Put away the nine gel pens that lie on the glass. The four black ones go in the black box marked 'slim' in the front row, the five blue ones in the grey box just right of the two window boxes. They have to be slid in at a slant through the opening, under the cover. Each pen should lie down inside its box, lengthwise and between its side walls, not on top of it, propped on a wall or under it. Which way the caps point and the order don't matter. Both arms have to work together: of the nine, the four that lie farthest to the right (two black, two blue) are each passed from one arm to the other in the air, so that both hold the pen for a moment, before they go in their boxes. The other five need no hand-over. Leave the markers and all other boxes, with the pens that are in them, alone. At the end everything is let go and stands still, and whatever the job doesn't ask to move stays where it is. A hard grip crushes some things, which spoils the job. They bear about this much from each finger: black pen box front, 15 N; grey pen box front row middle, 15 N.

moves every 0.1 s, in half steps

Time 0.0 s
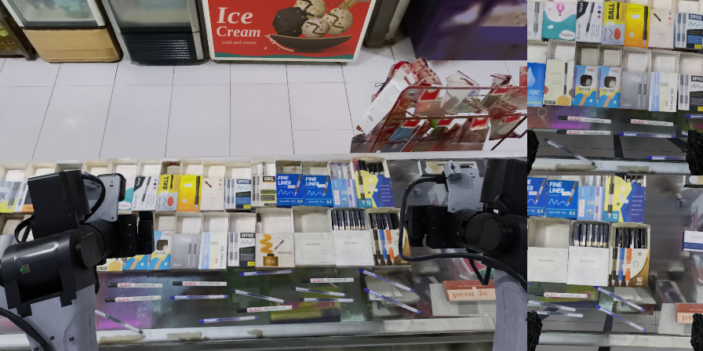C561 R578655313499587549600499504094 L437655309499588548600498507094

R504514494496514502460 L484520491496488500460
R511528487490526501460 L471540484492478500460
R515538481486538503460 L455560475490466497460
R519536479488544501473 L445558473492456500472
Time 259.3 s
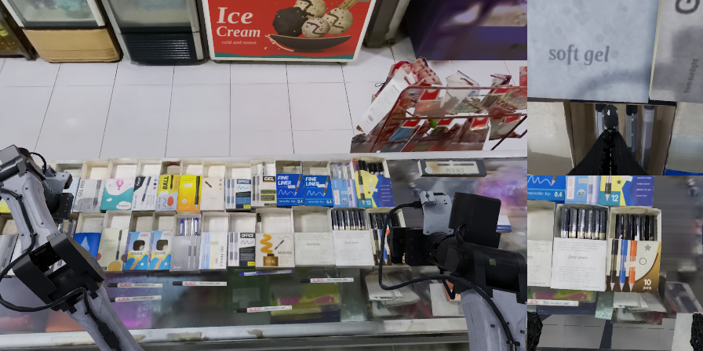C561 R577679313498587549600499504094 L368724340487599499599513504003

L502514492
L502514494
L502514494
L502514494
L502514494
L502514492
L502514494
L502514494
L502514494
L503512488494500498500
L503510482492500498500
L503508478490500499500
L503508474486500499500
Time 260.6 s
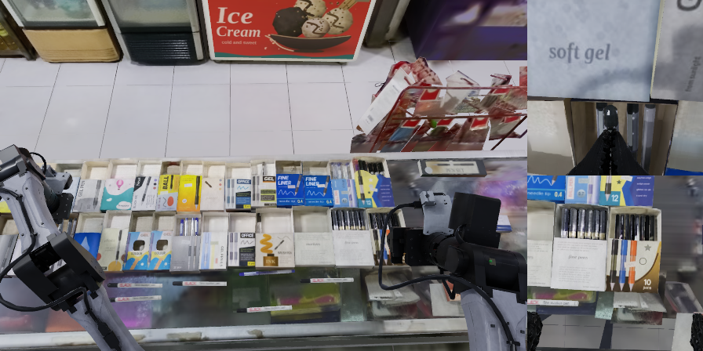C561 R577679313498587549600499504094 L368725339487599498599513504003

L505506474488500497500
L505502480492500498500
L500488492
L498482498
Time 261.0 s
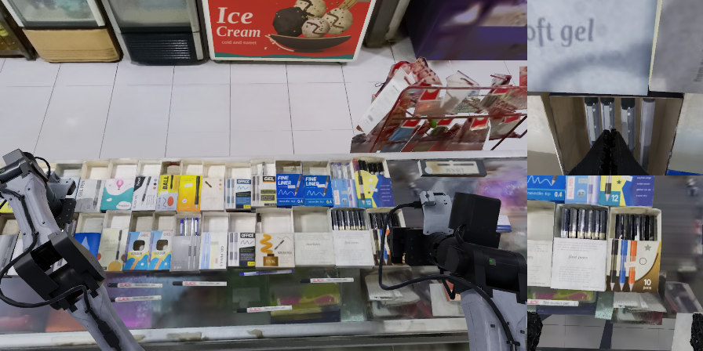C561 R577679313498587549600499504094 L369728336489599492599512503003

L498480498
L498480500
L498480500
L498480500
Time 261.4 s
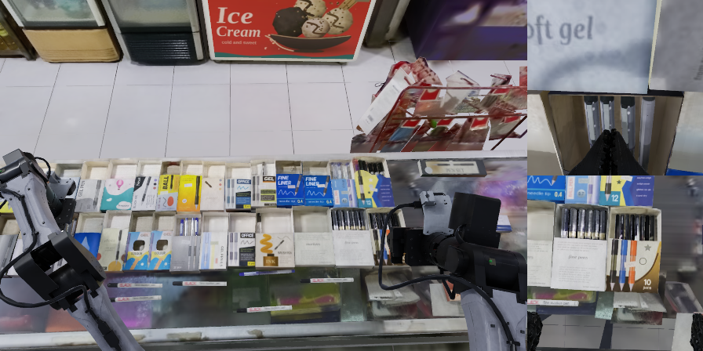C561 R577679313498587549600499504094 L369728336489599492599512503003

L498480500
L498480500
L498480502
L498480502
L498480502
L498480502
L498480502
L498480502
L498480502
L498480502
L498480500
L498480502
L498480502
L498480502
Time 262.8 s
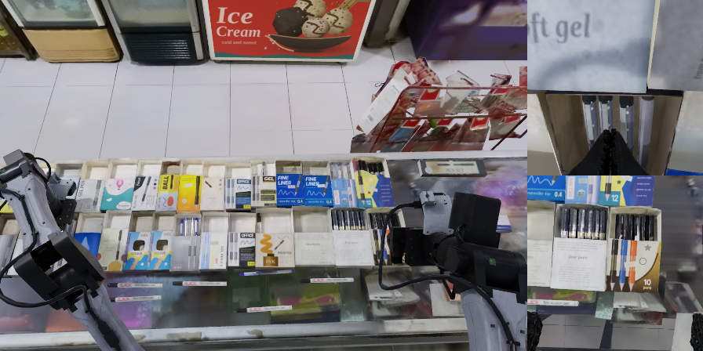C561 R577679313498587549600499504094 L369728336489599491599511503003

L498480502
L498480502
L496476504
L496476504
L496476504
L494452508510498507500
L491426512513500511500
L489402513519498513500
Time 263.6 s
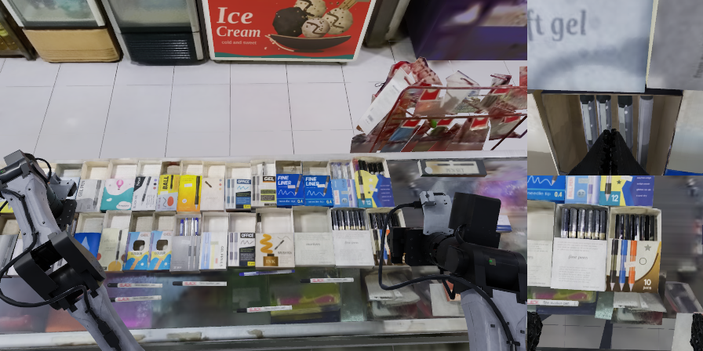C561 R577679313498587549600499504094 L369728336489599491599511503003

L487378515523498517500
L487370517525498519500
L487374515525498517500
L489396511521498515500
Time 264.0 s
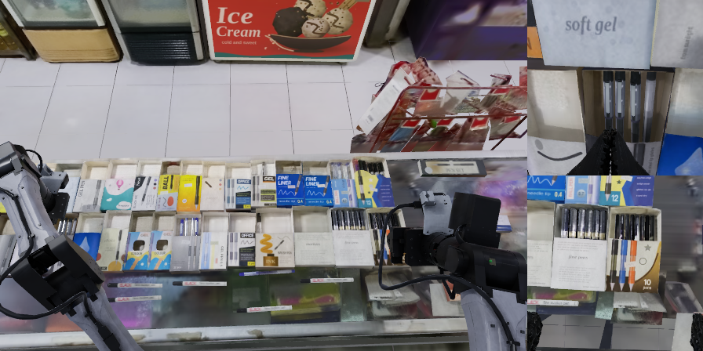C561 R577679313498587549600499504094 L368718337484599497599516503003

L493412510517500513500
L518420501515498511500
L544418494514498509500
L569418492516494509516
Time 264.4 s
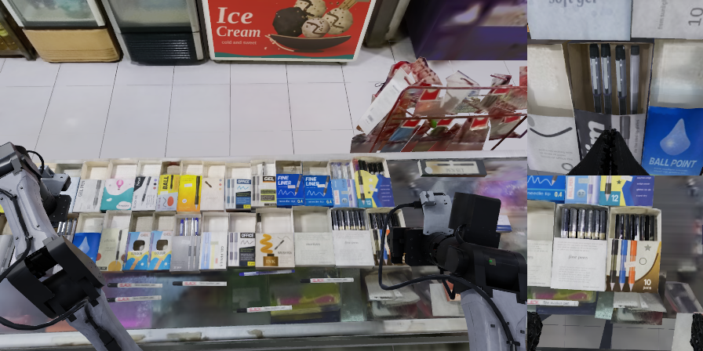C561 R577679313498587549600499504094 L374714333486599494599514502007

L572420506521488511516
L572432508524480509508
L539444516523482511500
L539458512522474507500
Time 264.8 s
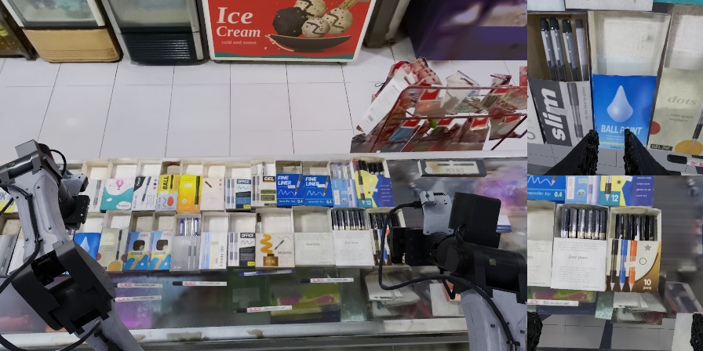C561 R577679313498587549600499504094 L386709330487599494599514505019

L548464509522468503500
L562466501522464501500
L574462504524462499500
L576460506528458498500
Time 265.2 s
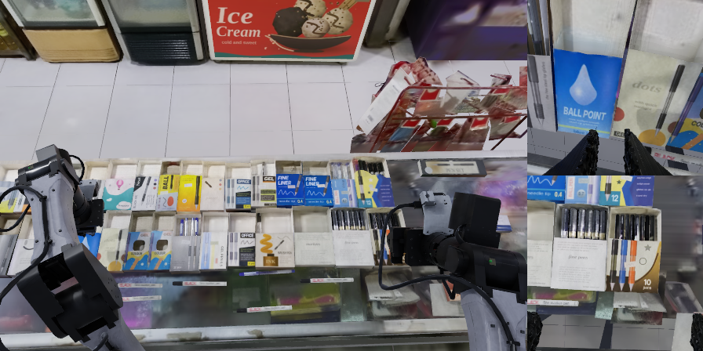C561 R577679313498587549600499504094 L397710326489599490598512518019

L570464510528460498500
L574470510528458494500
L580474510529458492500
L578474510529460492500
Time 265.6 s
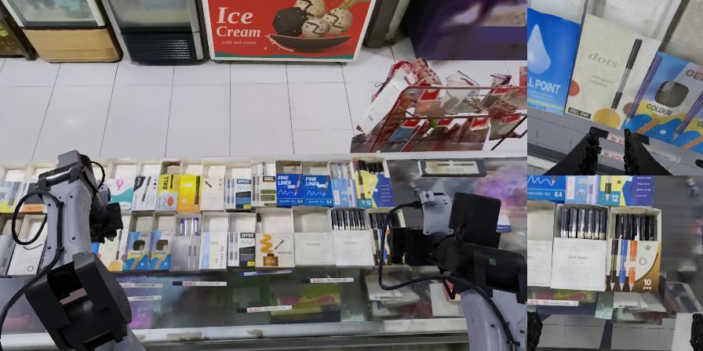C561 R577679313498587549600499504094 L409710322493599490594509534019

L582474511529458492500
L584474511531456492500
L578476510531458492500
L582478511531458490500
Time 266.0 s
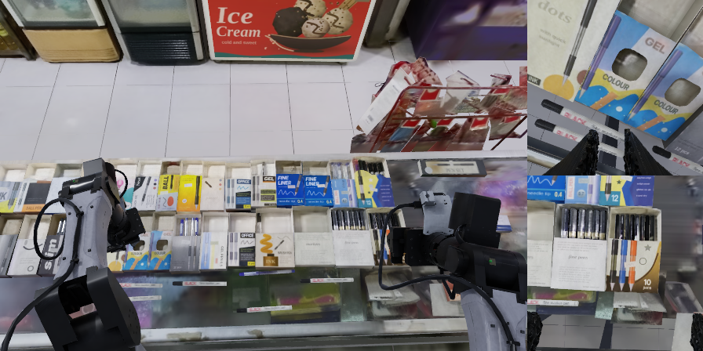C561 R577679313498587549600499504094 L421711318498600493587506548019

L583478513533456490500
L579480512531458488500
L583480513531458488500
L583480513533456488500
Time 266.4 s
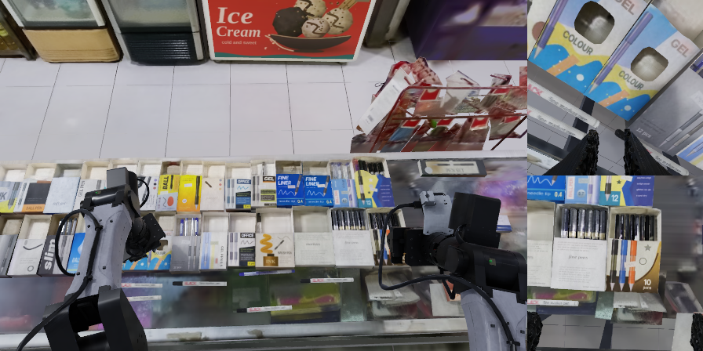C561 R577679313498587549600499504094 L434712314501600497579501562019

L581482513531458488500
L583480513533456488500
L585482515533454486500
L581484513531456486500
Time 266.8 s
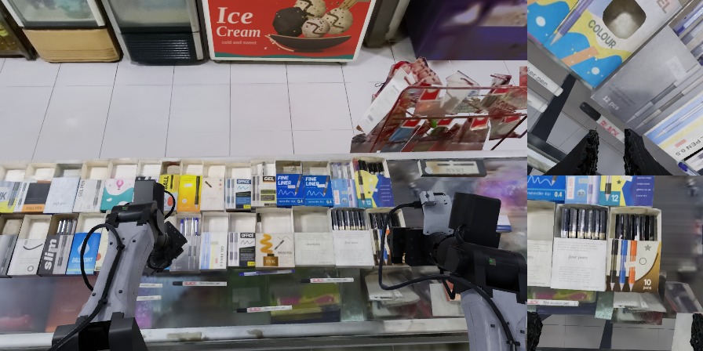C561 R577679313498587549600499504094 L446713310503600503568496573019

L585482513531456486500
L587482513533454484500
L583482513533458484500
L583482513533456484500
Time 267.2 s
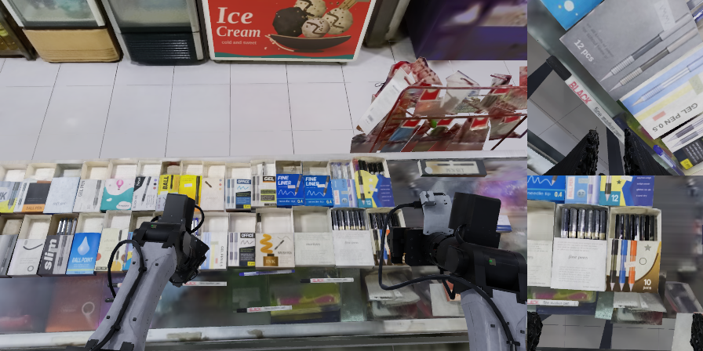C561 R577679313498587549600499504094 L459714306505599509556489582019

L585484515533454484500
L583484515531456486500
L581484513533452486500
L579482514535450488500
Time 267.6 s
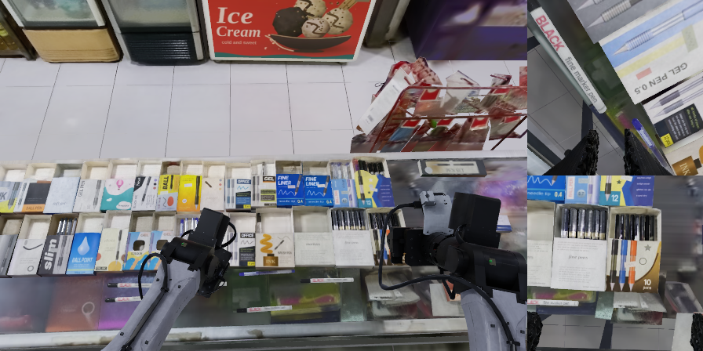C561 R577679313498587549600499504094 L473716303506598516544483588019

L573482514533452488500
L573490518533452488500
L569502520533452488500
L563506520531456488500
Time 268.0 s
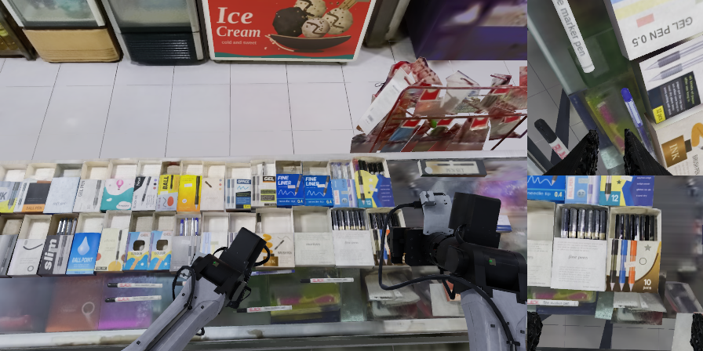C561 R577679313498587549600499504094 L485718299503597525531475592019

L542518528527464487500
L524526535523470487500
L514528537519478489500
L516520537519484489500
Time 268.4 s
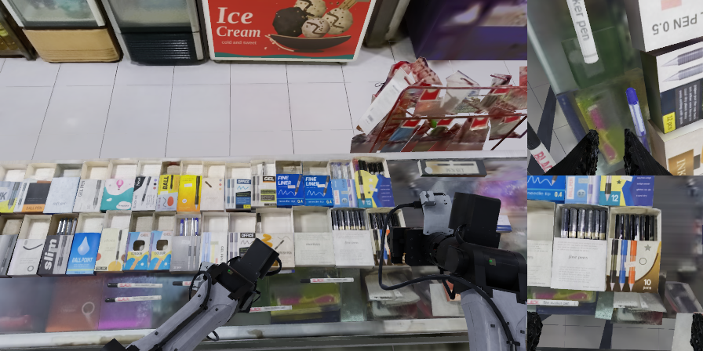C561 R577679313498587549600499504094 L487724300500596528521473594019

L518504535519488489500
L516500533519490489500
L514502529517492489500
L513506527515494491500
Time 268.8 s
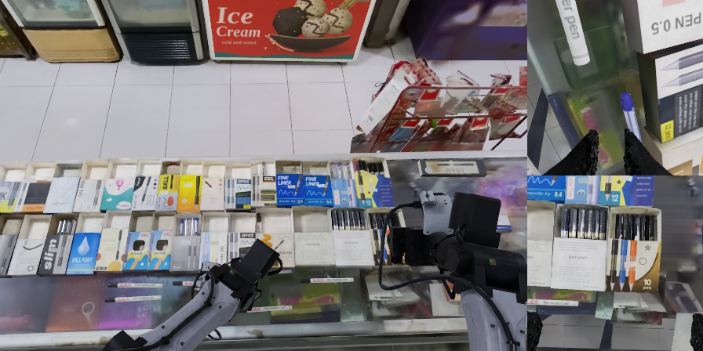C561 R577679313498587549600499504094 L488727301501595530519470594019

L511506525515494491500
L513506527515494491500
L511504527515494491500
L511500527515494491500
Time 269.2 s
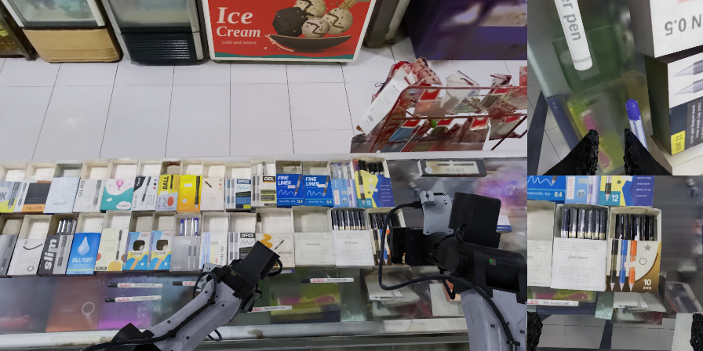C561 R577679313498587549600499504094 L488730301501595530519470594019

L511494525515494491500
L511490525512496493500
L511488523512496493500
L511488523512496493500
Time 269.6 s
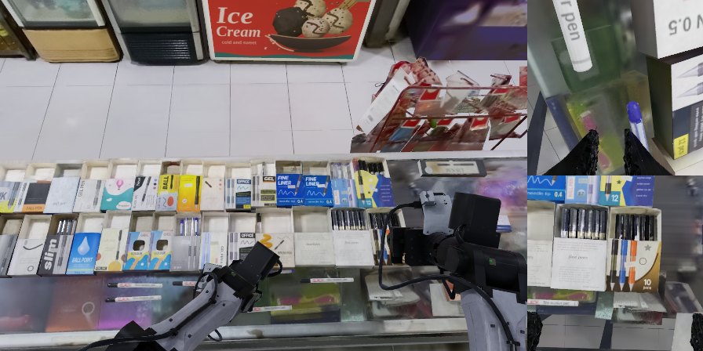C561 R577679313498587549600499504094 L488731301501595530519470594019

L511486523512496493500
L511486523512496493500
L511486523512496493500
L511486523512496493500
L511486523512496493500
L509486521512496493500
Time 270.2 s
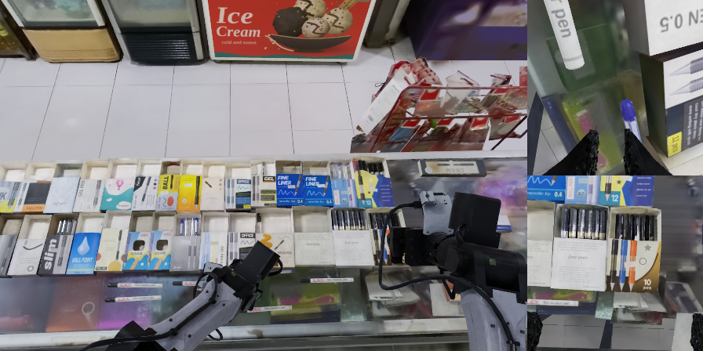C561 R577679313498587549600499504094 L489730303502595532518468593019

L507488516510496495500
L503490510506496496500
L502492506504496496500
L502494504
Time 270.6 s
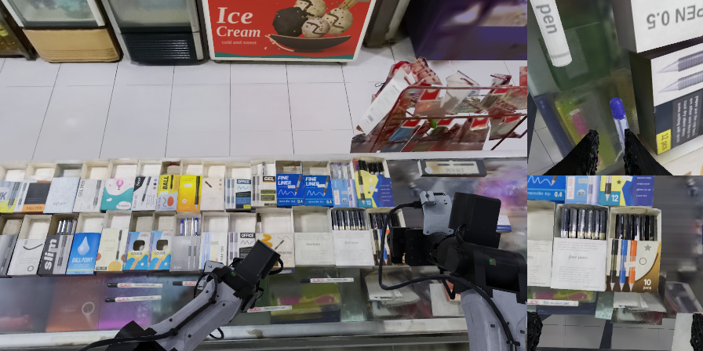C561 R577679313498587549600499504094 L489730304503594534517466592019

L502494504
L502494504
L502494502
L502494502
L500494502
L500494502
L500494502
L500494502
L500494502
L500494502
L500494502
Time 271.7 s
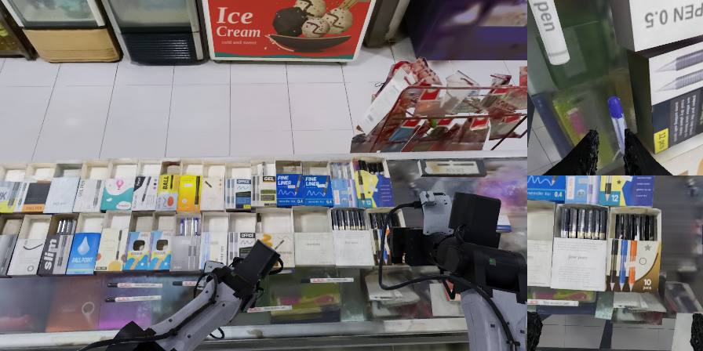C561 R577679313498587549600499504094 L489730304503594535516465592019

L500496502
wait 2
L500498506
L499498512
L499498518
L499498518
L503498514
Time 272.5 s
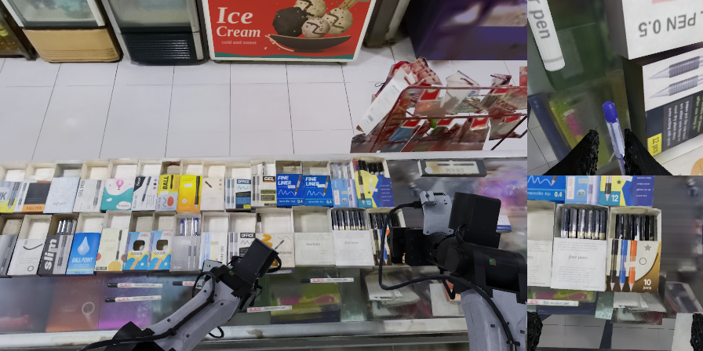C561 R577679313498587549600499504094 L489729305503593536514464592019

L505498512
L507498510
L505498510
L507498510
L507498510
L507498510
L505498510
L507498510
L507498510
L507498510
L505498510
L505498510
L505498510
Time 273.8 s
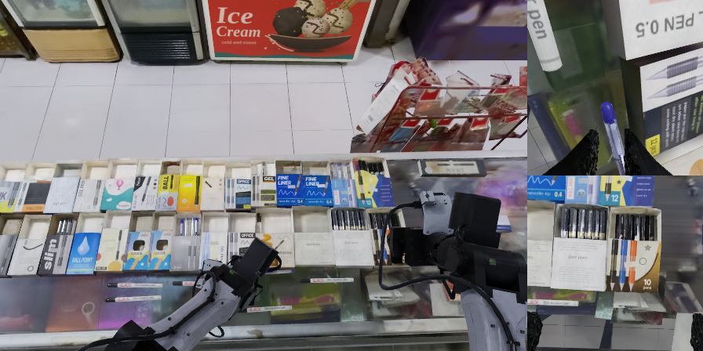C561 R577679313498587549600499504094 L489730306503593536514464592019

L506498508
L506498508
L506498508
L506498508
L506498506
L504498504
L504498504
L504498504
L504498504
L504498504
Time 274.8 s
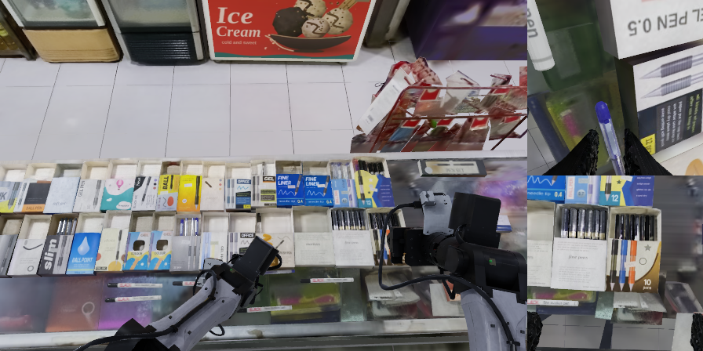C561 R577679313498587549600499504094 L489729306503593536514464592019

L504498502
hold
hold
hold
L500508496496502502500
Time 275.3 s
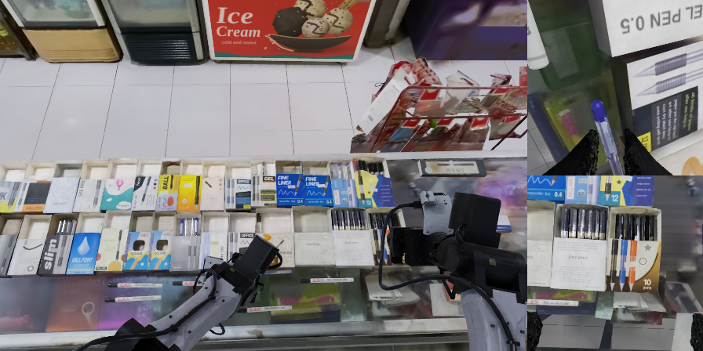C561 R577679313498587549600499504094 L489729307503593536515464592019

L498514494494502504500
L498512494494502504500
L496512492494500502500
L496514492494500502500
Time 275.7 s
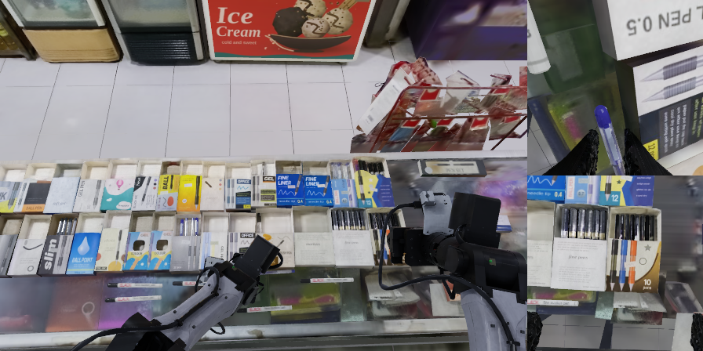C561 R577679313498587549600499504094 L489731307502594534516466593019

L497512490
L497514490494500504500
L497512490494500502500
L497512490
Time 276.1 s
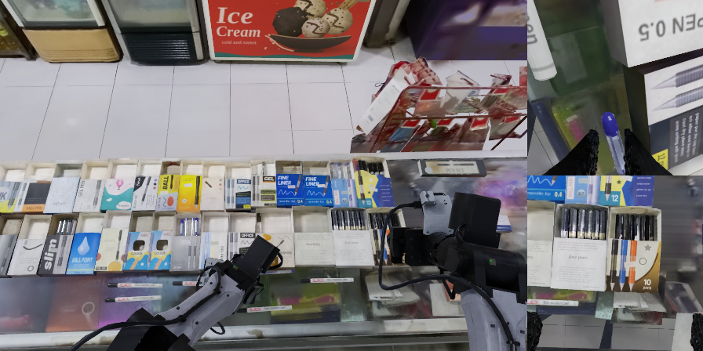C561 R577679313498587549600499504094 L489733306501595533516468593019

L498508492
L498506492496500502481
L498506492496500502481
L496506492496500502493
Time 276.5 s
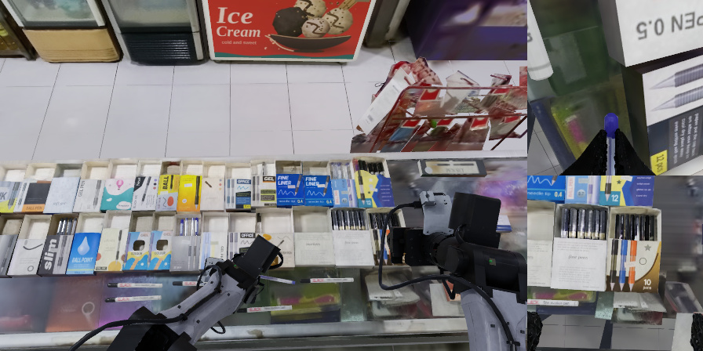C561 R577679313498587549600499504094 L489733306501595533516468593007

L497506490496500502494
L497504490496500502494
L497506490
L497506490
L497506490
L497504490
L497504490
L497504490
L496504492
L496504492
L498504492
L498504492
L496504492
L496504492
L498504492
L498504492
L498504492
L498504492
L496504492
L498504492
L498504492
L498504492
L496504492
L496504492
L498504492
L498504492
L491484483
L485466473
L483428477
L485392483498504502494
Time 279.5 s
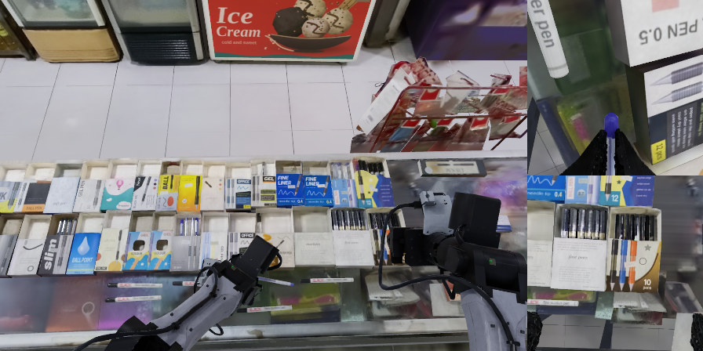C561 R577679313498587549600499504094 L488727305500595532517468593007

L480386507498516508494
L465402520493526518494
L449440521488536527494
L445464521486542531494
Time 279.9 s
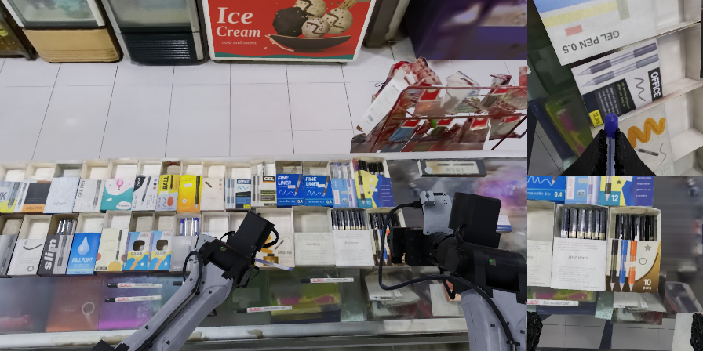C561 R577679313498587549600499504094 L485711313500594535527466590007

L447484523488546533494
L446490529490548535494
L448484537496548534494
L447480545500548534494
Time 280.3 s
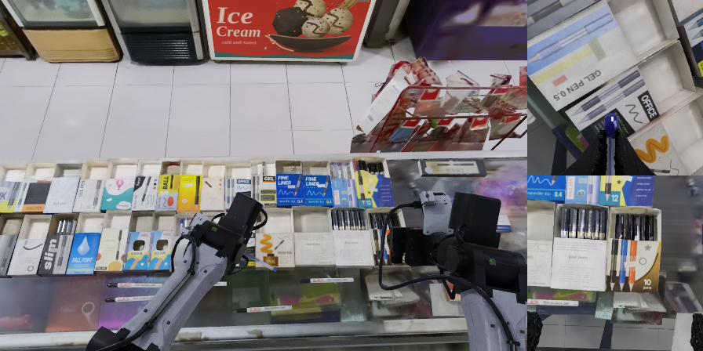C561 R577679313498587549600499504094 L478709319494594533549474583007

L447478549504548534494
L447478551506548536494
L449476555508546535494
L450474561512546535494
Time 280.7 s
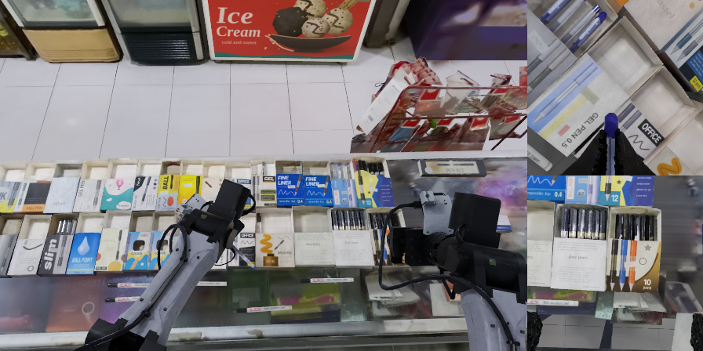C561 R577679313498587549600499504094 L471707326489593535569482570007

L450470569516546533494
L452468575520546531494
L453464582524546527494
L457462586526546528494
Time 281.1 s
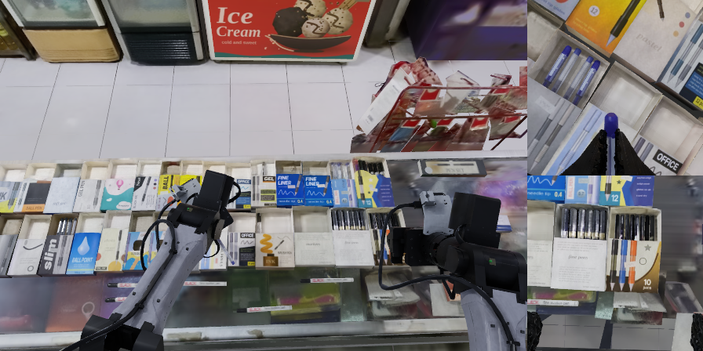C561 R577679313498587549600499504094 L464705334486590541584489552007

L459460588531546526494
L461460590533546524494
L463458592535546522494
L465462590533548518494
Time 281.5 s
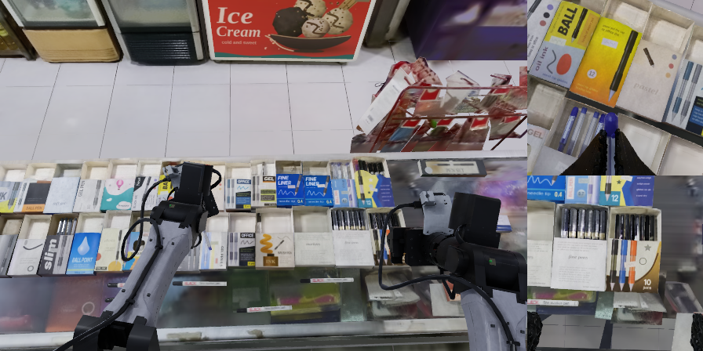C561 R577679313498587549600499504094 L456701344485583553594495534007

L469464590533550516494
L471466591535550514494
L480472599533546510494
L490480608532540506494
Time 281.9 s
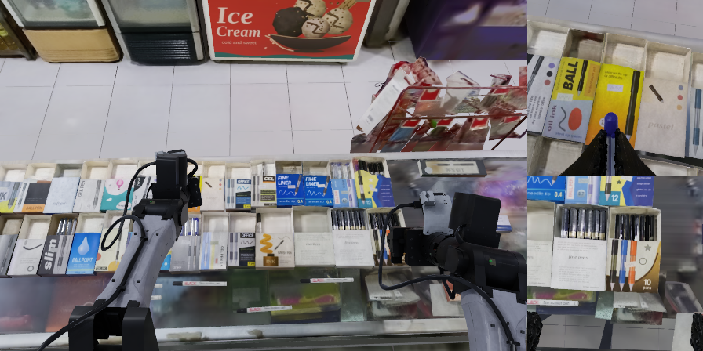C561 R577679313498587549600499504094 L448702355491578562599500515007

L501478592528532504494
L508488569518522501494
L512496545510514499494
L510494535508510496494
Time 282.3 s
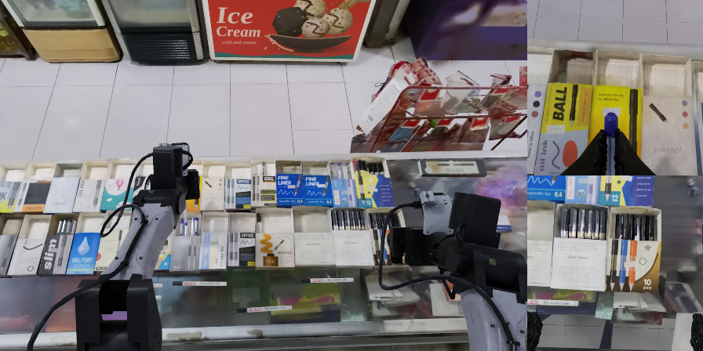C561 R577679313498587549600499504094 L448706361495578563600501506007

L509506523504506496494
L507508516500504496494
L507510514500504496494
L505506512498504496494
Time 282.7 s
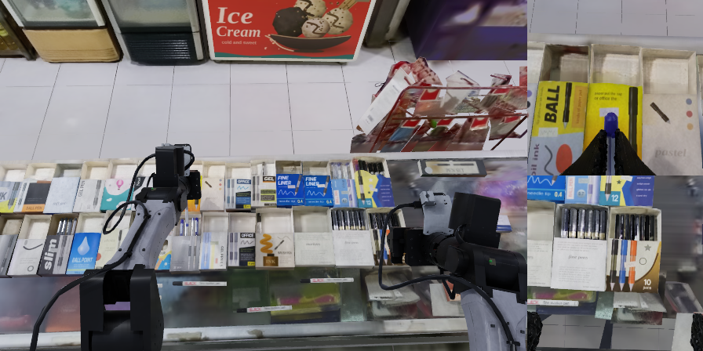C561 R577679313498587549600499504094 L448709362496580560600501505007

L506506506
L506504506498504496494
L506506504498502498494
L506510504496502498494
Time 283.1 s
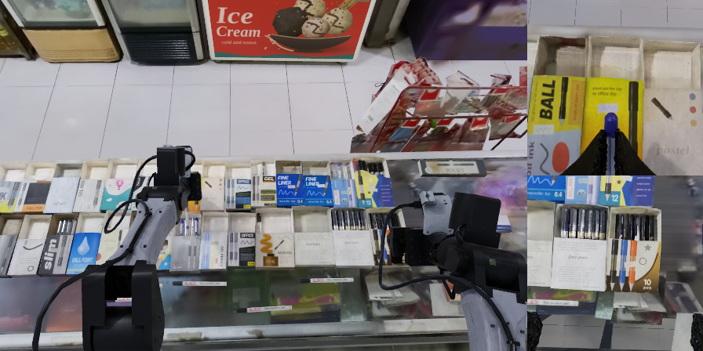C561 R577679313498587549600499504094 L449712362496581558600501505007

L506510504496502498494
L506506504496502496494
L506500506
L506494506
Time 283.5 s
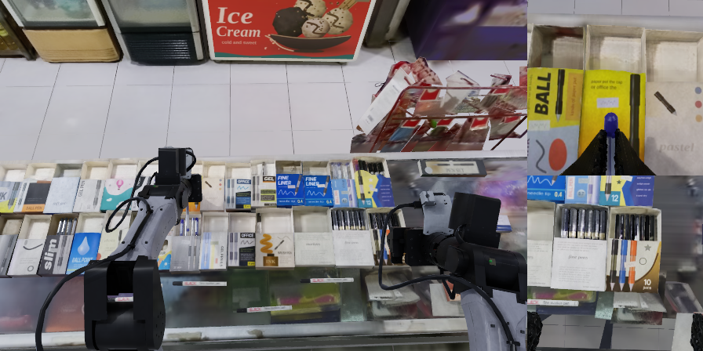C561 R577679313498587549600499504094 L449714361496583555600501505007

L506492508
L506492508
L506492508
L506492508
L506492508
L506492508
L506492508
L506492508
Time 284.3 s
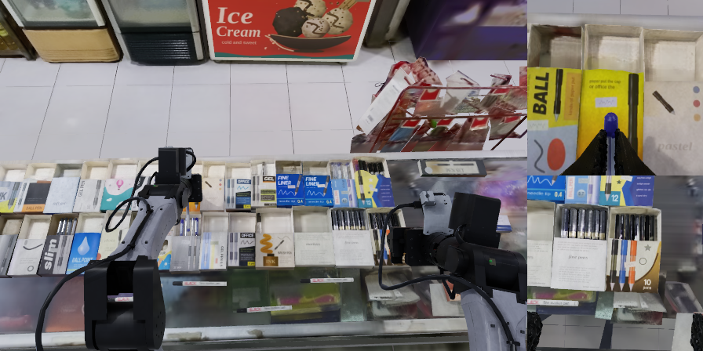C561 R577679313498587549600499504094 L449714361497583555600500504007

L504492508
L502494506
L500498504
hold
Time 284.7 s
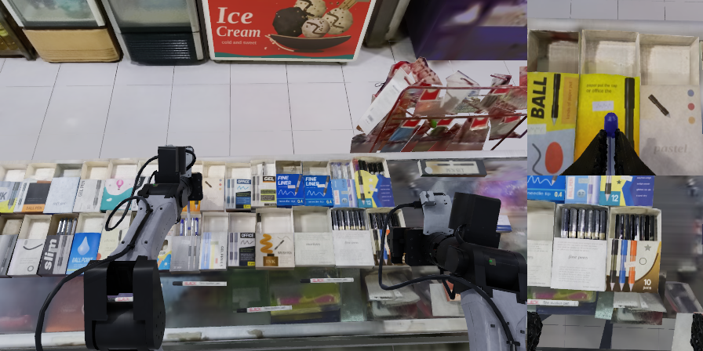C561 R577679313498587549600499504094 L450713362498583556600499504007

hold
L499518490494500500494
L497536478484498501494
L499552452472498500494
L500562428460498500494
L498564424460500500494
